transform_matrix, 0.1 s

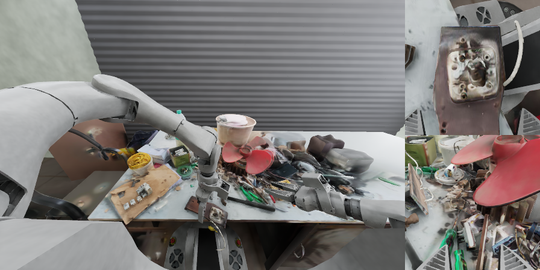R 151 -312 115, 69 49 -53, 58 -82 1, 54. L 94 7 26, -1 0 -100, -91 42 1, 107. Base. Camera -235 25 598, 89 1 -46, 2 -100 1
right matrix: 0.428 0.578 0.694 0.151 0.309 -0.816 0.489 -0.312 0.849 0.006 -0.528 0.115; gripper: 0.054
left matrix: -0.425 -0.905 -0.006 0.094 -0.905 0.425 0.001 0.007 0.001 0.006 -1.000 0.026; gripper: 0.107
base: 0.000 0.000 0.000

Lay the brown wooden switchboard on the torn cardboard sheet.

right matrix: 0.430 0.578 0.694 0.151 0.307 -0.816 0.489 -0.312 0.849 0.003 -0.528 0.115; gripper: 0.055
left matrix: -0.428 -0.904 -0.006 0.094 -0.904 0.428 0.001 0.007 0.002 0.006 -1.000 0.019; gripper: 0.101
